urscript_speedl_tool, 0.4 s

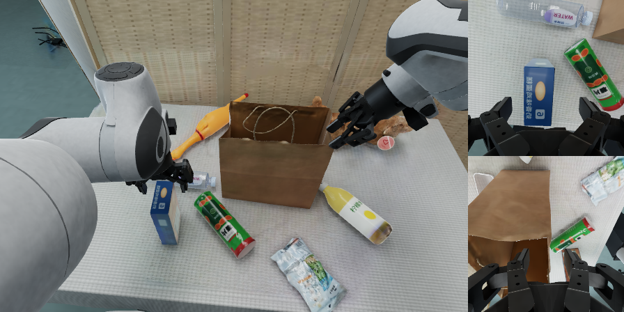R 251 467 450, -50 86 4, -12 -3 -99, 45. L -149 569 357, 3 100 1, 100 -3 5, 85. Camera 789, 2 78 63, 100 -3 0

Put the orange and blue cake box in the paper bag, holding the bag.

speedl(in_tool([-0.001, 0.000, 0.001, 0.00, 0.00, 0.00]), a=5) # right
rq_move(120) # right
speedl(in_tool([0.000, 0.000, 0.000, -0.01, -0.02, -0.01]), a=5) # left
rq_move(0) # left
